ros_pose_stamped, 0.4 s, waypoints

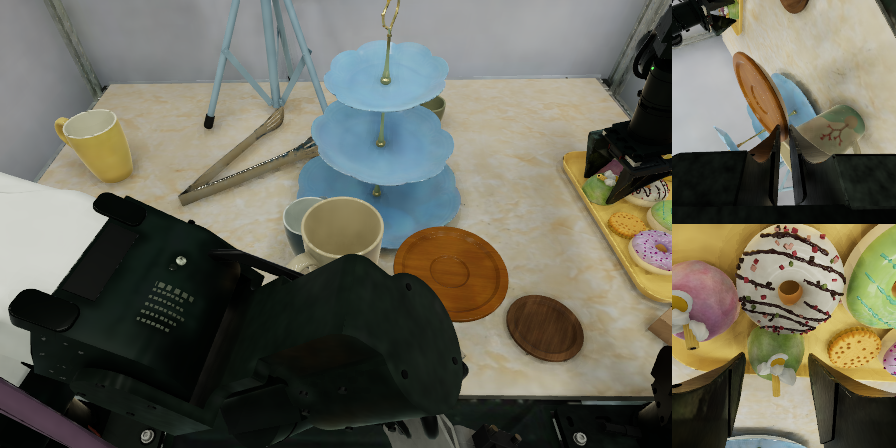R 371 -399 28, 1 -16 -99, -99 -10 1, 59. L 74 -42 156, 48 -66 -58, -32 49 -81, 8. Camera -126 15 477, 68 2 -74, 1 -100 -2
right_pose: {position: {x: 0.3709, y: -0.3989, z: 0.0282}, orientation: {x: 0.741, y: -0.667, z: 0.057, w: 0.057}}
right_gripper: {position: 0.0589}
left_pose: {position: {x: 0.0742, y: -0.0423, z: 0.1563}, orientation: {x: -0.262, y: 0.850, z: -0.432, w: 0.147}}
left_gripper: {position: 0.0082}

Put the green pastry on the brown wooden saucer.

right_pose: {position: {x: 0.3694, y: -0.3987, z: 0.0222}, orientation: {x: 0.743, y: -0.665, z: 0.055, w: 0.058}}
right_gripper: {position: 0.0504}
left_pose: {position: {x: 0.0743, y: -0.0423, z: 0.1564}, orientation: {x: -0.263, y: 0.850, z: -0.432, w: 0.147}}
left_gripper: {position: 0.0000}
